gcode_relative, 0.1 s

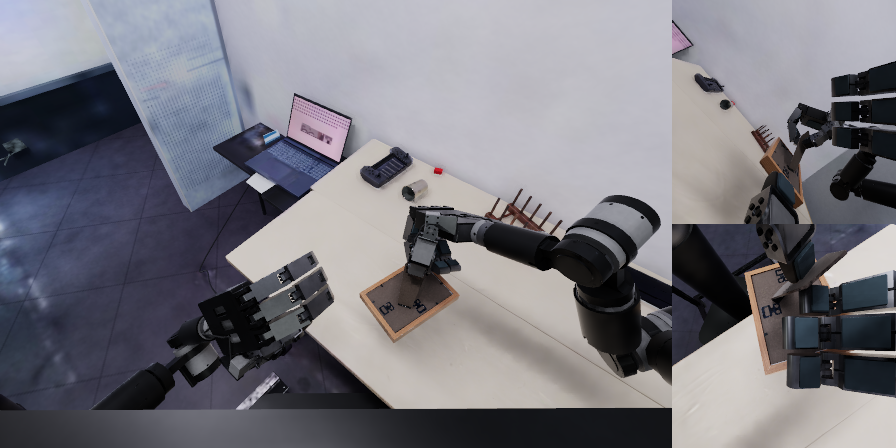R 386 -163 253, -60 16 -79, -72 32 61, 0, tips -112 -76 121, -90 -86 112, -54 -87 103, -34 -107 98. L 312 46 268, 64 -64 -43, 31 -29 90, 76, tips -112 55 138, -130 139 134, -107 160 134, -81 179 130. Base. Camera 40 1 812, 65 -1 -76, -1 -100 1

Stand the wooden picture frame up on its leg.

T1 G91 G1 X1.3 Y3.8 Z4.4 A0.1 B0.2 C0.5 S0.0
T2 G91 G1 X0.3 Y-0.9 Z0.5 A-0.1 B-0.1 C0.0 S75.3
